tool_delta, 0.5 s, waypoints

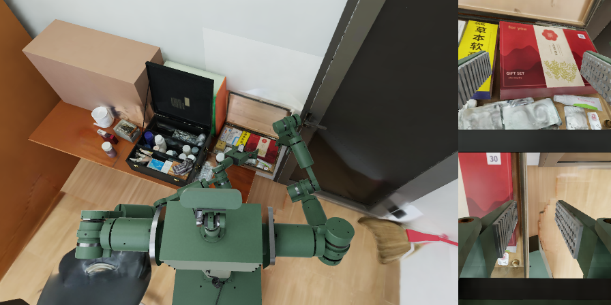R 328 1315 733, 3 100 8, 94 0 -35, 41. L 143 1308 749, 52 55 65, 85 -24 -48, 85. Camera 1395, 1 88 48, 100 -2 0

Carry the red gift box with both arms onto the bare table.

R501502505498501500500 L492501508501499500500
